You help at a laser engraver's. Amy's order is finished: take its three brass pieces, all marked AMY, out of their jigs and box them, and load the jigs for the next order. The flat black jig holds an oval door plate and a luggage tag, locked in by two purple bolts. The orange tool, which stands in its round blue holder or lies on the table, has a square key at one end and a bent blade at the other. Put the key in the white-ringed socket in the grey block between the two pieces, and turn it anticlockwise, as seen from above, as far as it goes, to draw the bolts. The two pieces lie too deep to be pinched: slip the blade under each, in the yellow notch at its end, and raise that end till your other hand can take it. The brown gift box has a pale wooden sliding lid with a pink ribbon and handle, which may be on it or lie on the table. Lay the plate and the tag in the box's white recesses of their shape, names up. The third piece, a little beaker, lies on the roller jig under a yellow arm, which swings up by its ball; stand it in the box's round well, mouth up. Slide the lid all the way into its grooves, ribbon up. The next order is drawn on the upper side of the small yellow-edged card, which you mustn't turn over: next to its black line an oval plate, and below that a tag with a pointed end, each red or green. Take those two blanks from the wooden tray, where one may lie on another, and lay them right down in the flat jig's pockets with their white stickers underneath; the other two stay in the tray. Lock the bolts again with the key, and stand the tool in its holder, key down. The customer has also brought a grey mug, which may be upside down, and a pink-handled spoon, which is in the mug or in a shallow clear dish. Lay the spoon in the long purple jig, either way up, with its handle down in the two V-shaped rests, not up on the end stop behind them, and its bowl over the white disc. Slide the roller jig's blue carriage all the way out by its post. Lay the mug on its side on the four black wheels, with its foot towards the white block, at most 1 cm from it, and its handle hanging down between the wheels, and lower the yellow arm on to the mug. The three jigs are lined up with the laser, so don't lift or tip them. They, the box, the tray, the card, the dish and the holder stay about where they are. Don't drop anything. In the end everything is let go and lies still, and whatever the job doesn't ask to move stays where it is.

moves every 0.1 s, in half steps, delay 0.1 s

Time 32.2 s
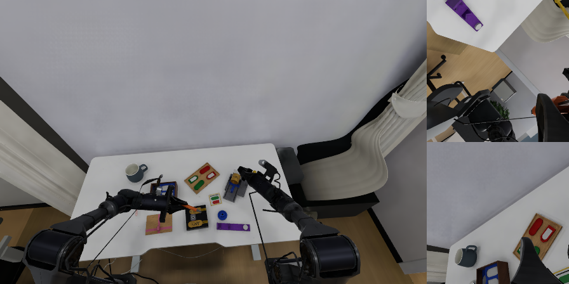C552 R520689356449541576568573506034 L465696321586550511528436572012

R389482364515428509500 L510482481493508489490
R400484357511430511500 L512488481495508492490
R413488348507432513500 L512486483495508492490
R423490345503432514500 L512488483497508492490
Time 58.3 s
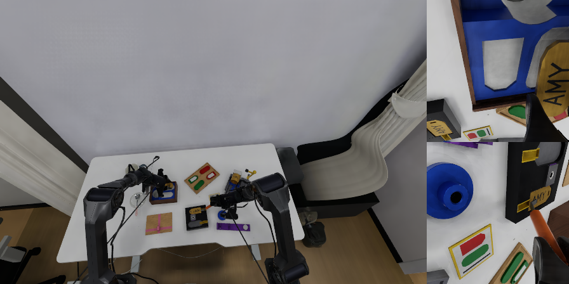C552 R488746340433574507426434485012 L431749368537590522486481597030

R505512508 L499488510
R505508508 L499488510
R503504506 L499488510
R502502504 L499490508
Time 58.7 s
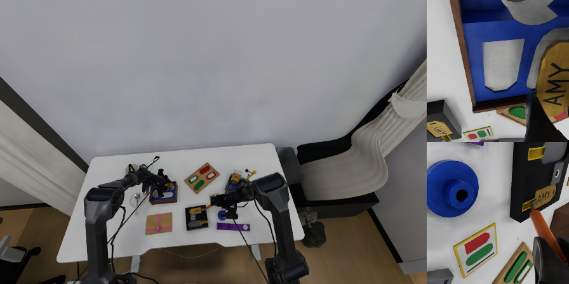C552 R488747341434575508425435485012 L431749368537590522486481597030

L500492504
L502494502
L502496500
L500496500
L500496500
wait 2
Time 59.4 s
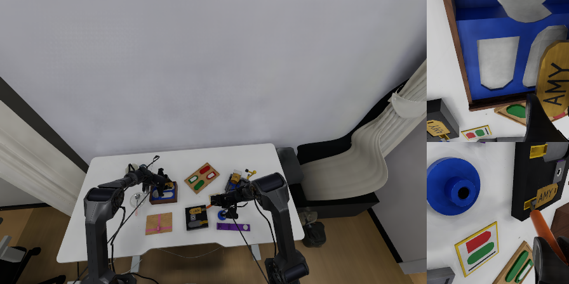C552 R489747341434575508425436485012 L431748369537590523486481597030

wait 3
L502508500
L504518500
L504522500
L502528500
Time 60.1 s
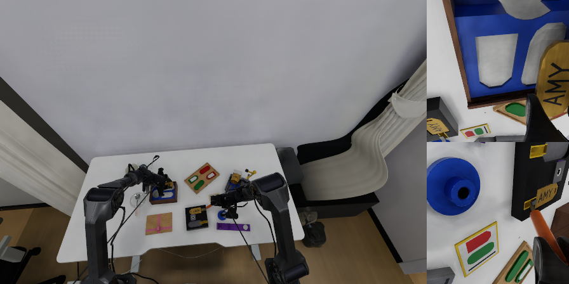C552 R489747341434575508425436485012 L431748369538590524486481597030

L500528500
L500526502
L498520500
L496518496
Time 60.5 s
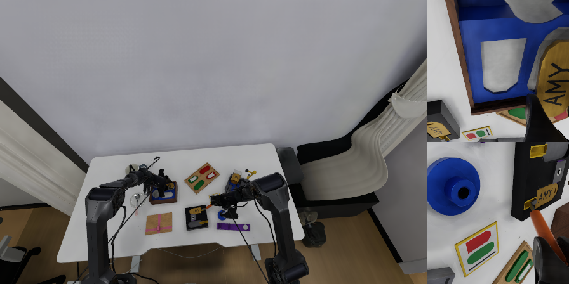C552 R489747341434575508425436485012 L432750368538590523486481597030

L495516492
L493516487
L489516487
L487512493
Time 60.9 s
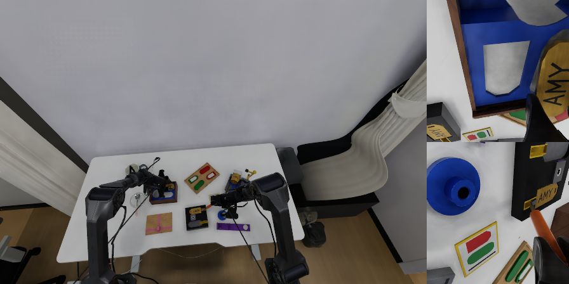C552 R489747341434575508425436485012 L432751368538589523486481597030

L484510495
L482510494
L489512493492502505500
L495514494483504509500
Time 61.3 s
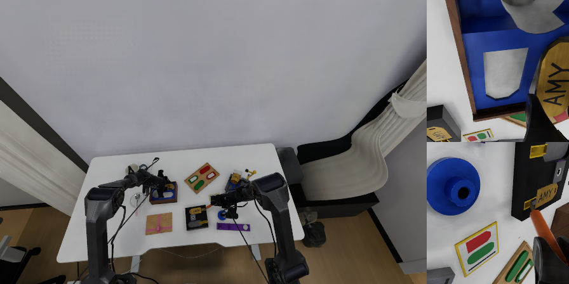C552 R489747341434575508425436485012 L430751368538589524486480597030

L498516496477504512500
L501520494475506514500
L503524490473508514500
L503524488473506514500
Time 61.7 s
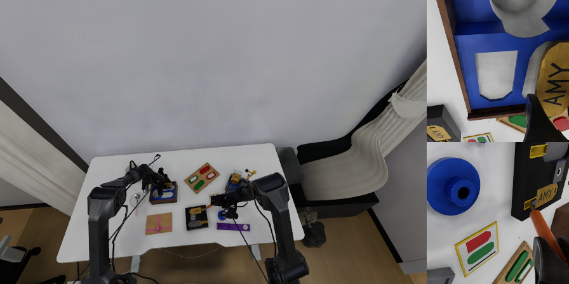C552 R489747341434575508425436485012 L429751369534593515488489599030

L501522488479506510500
L501518488487504507500
L501518488494502503514
L501516490496502504506
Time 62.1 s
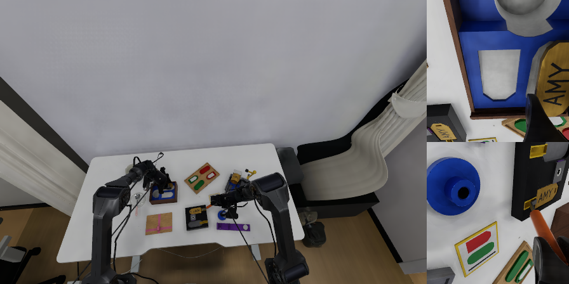C552 R489747341434575508425436485012 L429752369531595506490497599032

L501516492
L501516492
L501514492
L501512492
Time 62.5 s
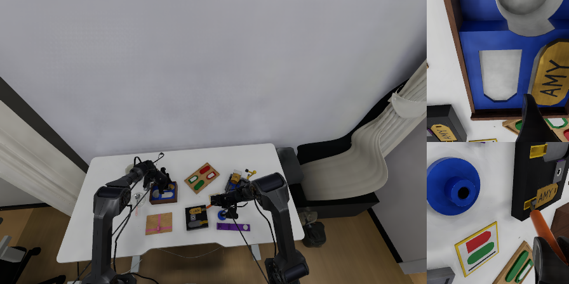C552 R489747341434575508425436485012 L430753369530595505490498599036

L500506496
L500504498
hold
hold
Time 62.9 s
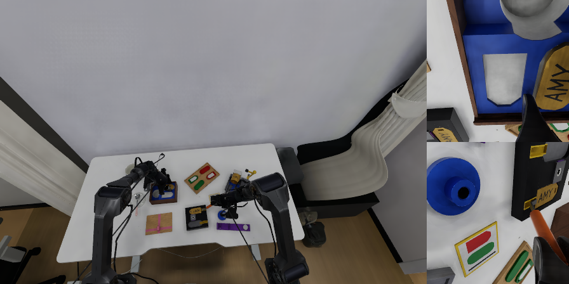C552 R489747341434575508425436485012 L430754368529595504490499600036

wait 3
L500500502
L500502502
hold
hold
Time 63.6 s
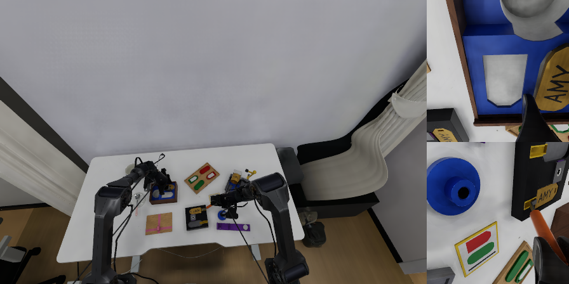C552 R489747341434575508425436485012 L430754368530595504490499600036

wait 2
L500500500500500500494
L498500500500500500494
L498500500500500500488
L498502500500500500488
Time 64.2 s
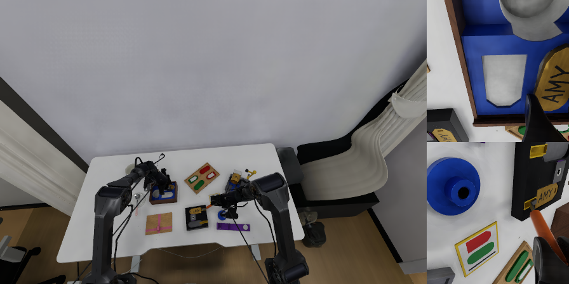C552 R489747341434575508425436485012 L430754368529595504490499600030

L498502500500500500488
L498502500500500500494
L498500500500500500494
L498500500500500500494
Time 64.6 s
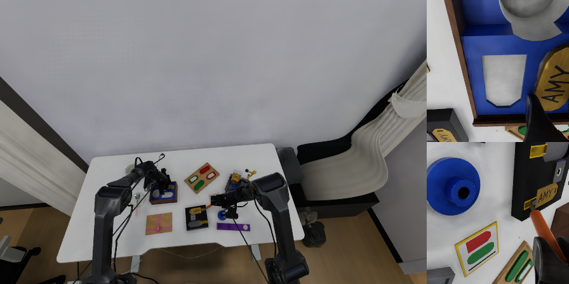C552 R489747341434575508425436485012 L430754368529595504490499600030

L498502500500500500504
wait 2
L502500500
L506500501
L508500501
L510500501
L510500501
L510500501
L510500501500500500514
L510500499500502500507
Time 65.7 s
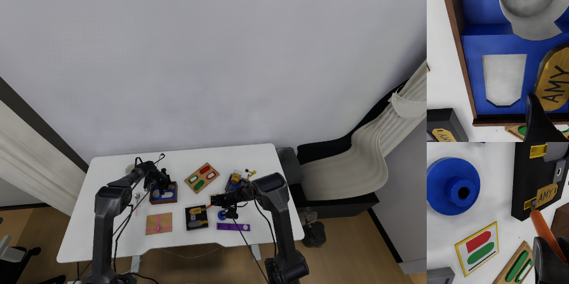C552 R489747341434575508425436485012 L430754368529596504490499600032

L508500499
L504498500
hold
hold
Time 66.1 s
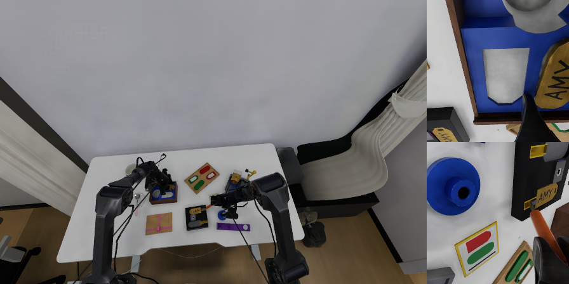C552 R489747341434575508425436485012 L431755368529596504491499600037

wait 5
L492498501499498506500
L486496501499498512500
L478498500498498520500
L474498500498500526500
L470498499498500528500
